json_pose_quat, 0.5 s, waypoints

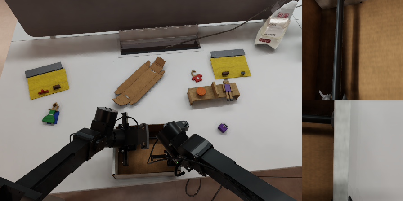R 349 -90 44, 28 -1 -96, -2 -100 0, 8. L 422 25 24, 19 -68 -70, -95 4 -30, 8. Camera 155 7 756, 50 -3 -87, -8 -100 0
{"right": {"position": [0.349, -0.090, 0.044], "rotation": [0.002, 0.990, -0.008, 0.141], "gripper": 0.008}, "left": {"position": [0.422, 0.025, 0.024], "rotation": [0.162, 0.600, -0.702, 0.349], "gripper": 0.008}}

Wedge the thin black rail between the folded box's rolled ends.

{"right": {"position": [0.347, -0.096, 0.041], "rotation": [0.015, 0.990, -0.016, 0.137], "gripper": 0.000}, "left": {"position": [0.425, 0.022, 0.030], "rotation": [0.160, 0.599, -0.698, 0.358], "gripper": 0.014}}
